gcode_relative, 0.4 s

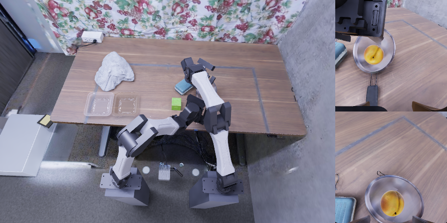R 508 -157 111, 44 -58 -69, -70 -70 14, 73. L 367 -142 69, 72 -56 -41, -57 -81 13, 73. Camera -140 24 981, 49 1 -87, 4 -100 1

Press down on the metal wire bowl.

T1 G91 G1 X-0.4 Y-0.2 Z0.4 A-0.3 B-0.3 C-0.3 S72.8
T2 G91 G1 X-0.2 Y0.1 Z0.2
